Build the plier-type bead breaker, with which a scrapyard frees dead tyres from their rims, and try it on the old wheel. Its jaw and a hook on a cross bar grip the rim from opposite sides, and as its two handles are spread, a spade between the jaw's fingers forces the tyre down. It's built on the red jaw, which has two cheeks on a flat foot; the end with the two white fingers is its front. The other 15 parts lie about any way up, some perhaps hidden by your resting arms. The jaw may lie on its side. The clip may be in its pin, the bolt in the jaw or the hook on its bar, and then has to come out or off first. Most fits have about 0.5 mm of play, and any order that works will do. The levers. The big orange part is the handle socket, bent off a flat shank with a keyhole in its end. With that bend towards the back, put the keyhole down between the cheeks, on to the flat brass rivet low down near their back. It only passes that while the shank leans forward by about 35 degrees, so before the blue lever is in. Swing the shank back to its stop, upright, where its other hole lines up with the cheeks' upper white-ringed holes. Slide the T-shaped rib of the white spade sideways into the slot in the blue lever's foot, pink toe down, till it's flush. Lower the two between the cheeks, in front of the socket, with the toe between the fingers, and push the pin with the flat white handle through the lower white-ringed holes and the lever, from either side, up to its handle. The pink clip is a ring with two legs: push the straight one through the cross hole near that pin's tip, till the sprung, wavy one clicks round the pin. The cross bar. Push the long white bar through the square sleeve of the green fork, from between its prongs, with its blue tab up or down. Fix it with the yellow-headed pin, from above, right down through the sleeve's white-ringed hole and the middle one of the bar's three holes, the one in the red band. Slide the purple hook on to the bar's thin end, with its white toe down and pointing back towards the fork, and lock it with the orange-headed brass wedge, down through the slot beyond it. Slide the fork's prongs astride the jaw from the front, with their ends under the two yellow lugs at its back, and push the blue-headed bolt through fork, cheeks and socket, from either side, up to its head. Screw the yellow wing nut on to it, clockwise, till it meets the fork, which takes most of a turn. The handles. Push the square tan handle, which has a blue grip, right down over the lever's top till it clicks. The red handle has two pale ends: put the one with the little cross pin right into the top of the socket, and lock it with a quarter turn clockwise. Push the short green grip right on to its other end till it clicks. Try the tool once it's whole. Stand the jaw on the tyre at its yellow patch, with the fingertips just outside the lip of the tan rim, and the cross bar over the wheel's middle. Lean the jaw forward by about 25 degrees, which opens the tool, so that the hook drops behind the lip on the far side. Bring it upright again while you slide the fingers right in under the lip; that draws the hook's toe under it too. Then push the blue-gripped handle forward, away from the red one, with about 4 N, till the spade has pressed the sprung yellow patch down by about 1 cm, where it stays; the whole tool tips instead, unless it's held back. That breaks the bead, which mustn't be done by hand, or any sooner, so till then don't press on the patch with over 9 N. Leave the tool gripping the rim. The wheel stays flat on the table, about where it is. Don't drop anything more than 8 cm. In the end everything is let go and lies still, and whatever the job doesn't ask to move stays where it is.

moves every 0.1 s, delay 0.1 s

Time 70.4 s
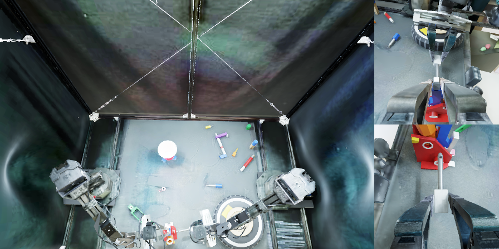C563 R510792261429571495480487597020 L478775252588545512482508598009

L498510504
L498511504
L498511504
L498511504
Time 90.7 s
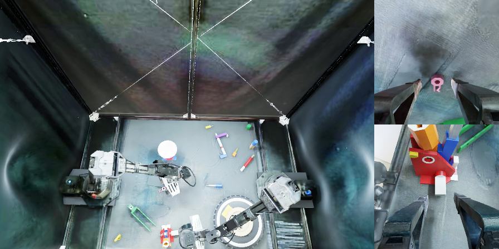C563 R497796256426567498484485598036 L472801305480598490453500588043

L495504498
L495503498
L495503498
L497501499
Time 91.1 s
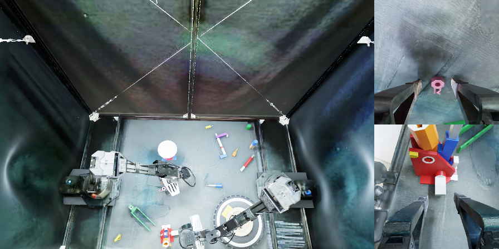C563 R497796256426567498484485598036 L472802305480597490453499588043

L498501499
hold
hold
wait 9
L500500499500500500460
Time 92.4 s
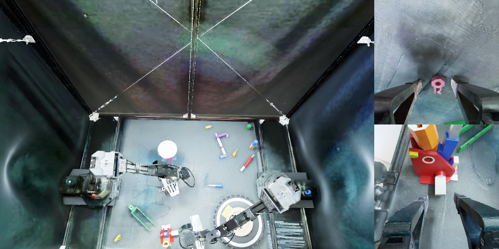C563 R497796256426567498484485598036 L471802305479597490453499588036

L500500500500500500460
L499500500500500501470
L500500500500500500481
L501500500500500500481
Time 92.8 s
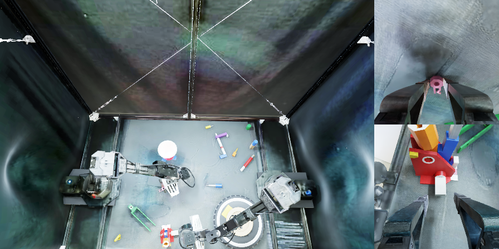C563 R497796256426567498484485598036 L471802305479597490453499588019

L500500500500500500481
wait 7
R497494500500501497500 L494494488505503490490
R495488500501503493500 L489487475510505479490
R492480500500505489500 L483480462514508469490
R491477499498507486500 L484473457515510463490
R489471498496508482500 L484475460513511464490
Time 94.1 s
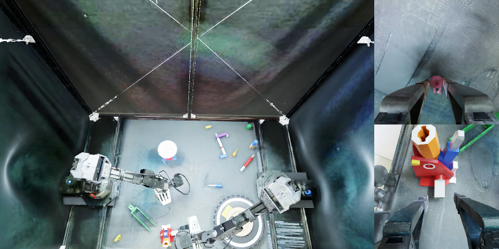C563 R494789255435576503483483597036 L463798291515599507460499592019

R487467498496509478500 L485477465511511468490
R489466495496508476500 L486481470510510472490
R491466494497506477500 L488482472510510474490
R495476495497504484500 L488483473511510475490
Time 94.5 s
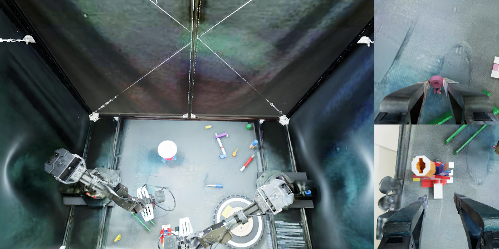C563 R491779253456590505486487598036 L457794281544589515466501594019

R497484497497502491500 L488482472512510475490
R498491499498501497500 L487479468515510471490
R498495501 L486476464516511466490
R497496502 L485473458518513462490
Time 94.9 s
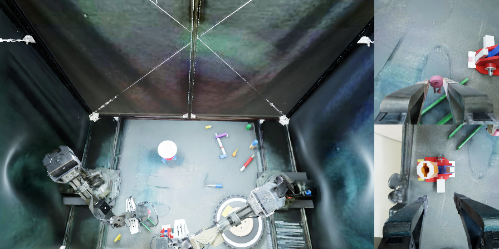C563 R491776252464593505487490599036 L451789270572566521475497597019

R497495501 L484471454518513460490
R497495502 L500482457514510466490
R497496502 L515493459509507474490
R497496502 L536509469505503486490
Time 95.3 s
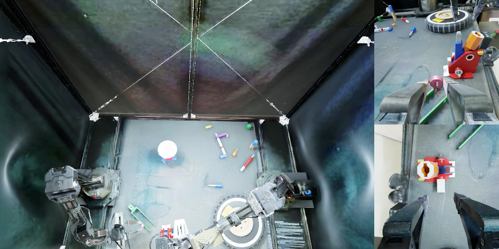C563 R491776252464593505487490599036 L450787254595527517486488598019

R498497502 L548519476502501493490
R499497501 L551522484500499497490
L547520487
L528512491
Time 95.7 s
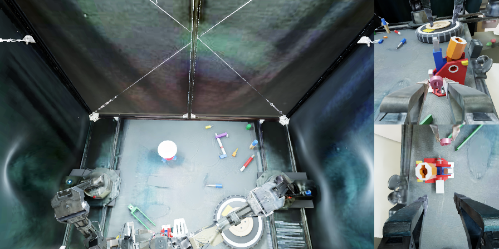C563 R490776252464593505487490599036 L464794248596524518485487598019

L514504495
R500498500 L505499498
L503498498
L502498500
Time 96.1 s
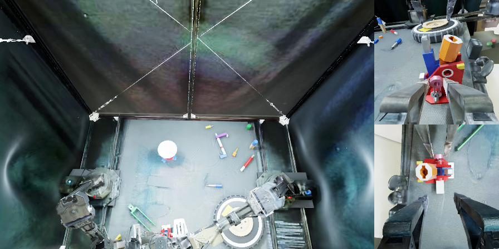C563 R490776252463593504487490599036 L467796247596524518485487598019

L502498500
L502498500
L502498501
L501499501
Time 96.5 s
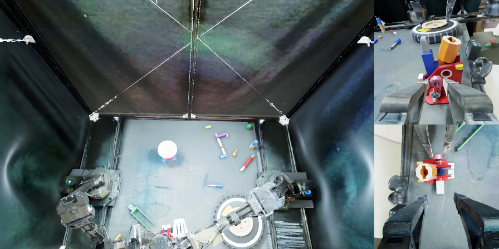C563 R490776252463593504487490599036 L468795247596523517485488598019

hold
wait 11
L499504503493500499490
L499508506485501498490
L498507507489501499490
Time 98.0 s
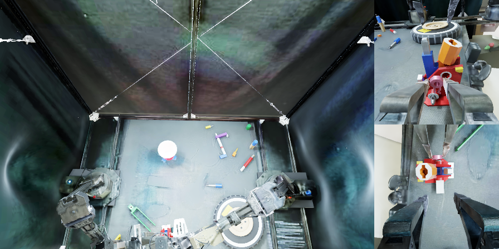C563 R490776252463593504487490599036 L468796247596523515485500599019

L499505506496501500490
L499502503
L499502504
L499502504
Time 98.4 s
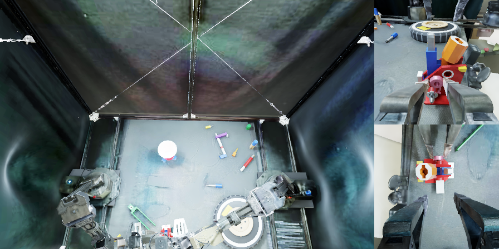C563 R490776252463593504487490599036 L468797247596522514485503599019

L498502504
L499501503
hold
hold
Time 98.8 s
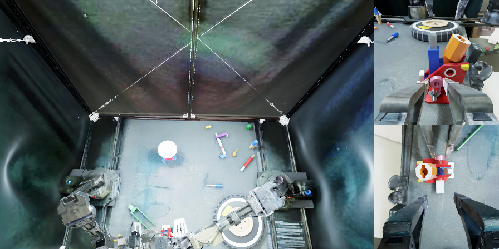C563 R490776252463593504487490599036 L468797248596523514485502599019

hold
hold
hold
L500499499501500500490
L500499499503500500490
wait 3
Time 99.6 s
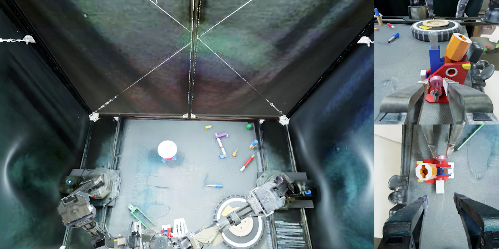C563 R490776252463593504487490599036 L467797248596523514485499599019

hold
hold
L500499498
L500500497
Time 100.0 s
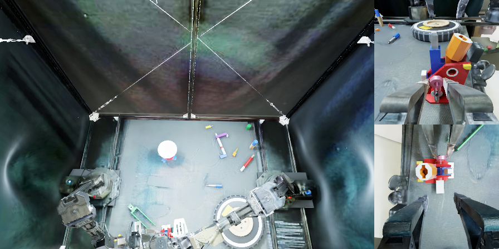C563 R490776252463593504487490599036 L467797249596523515485499599019

hold
hold
hold
hold
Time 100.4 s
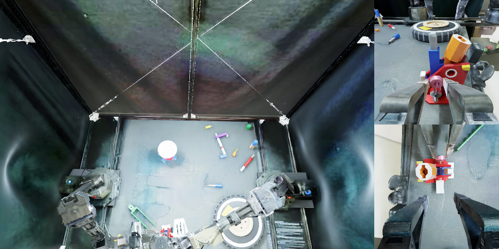C563 R490776252463593504487490599036 L468797248596523515485499599019

hold
L499501500501500501490
hold
hold
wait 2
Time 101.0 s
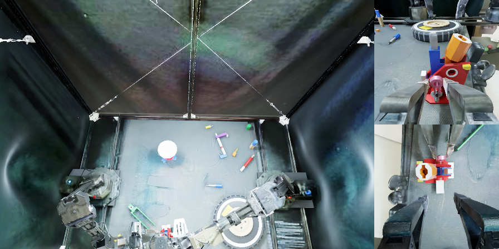C563 R490776252463593504487490599036 L467797248596523515485498599019

hold
L499500497
L498500495501501500490
L499499496
L499500498
hold
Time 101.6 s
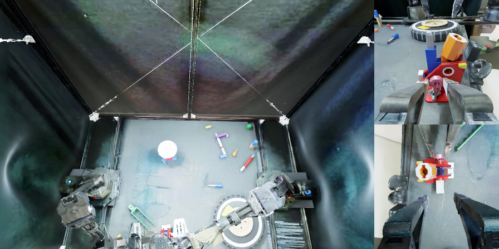C563 R490776252463593504487490599036 L467797247596523514486498599019

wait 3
L501500501502500500490
L501500501504500500490
L501501501504500500490
L501501501
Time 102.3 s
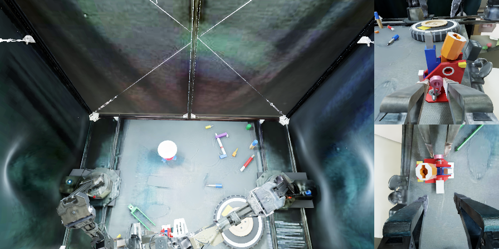C563 R490776252463593504487490599036 L467797247596523515486494599019

L501501501
L501502501
L501502500
L501503501
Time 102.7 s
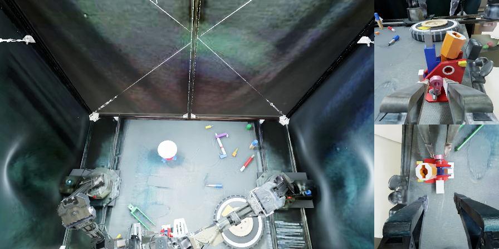C563 R490776252463593504487490599036 L467798247596523515486493599019

L501502501
L501502501
L501502501
L501503501
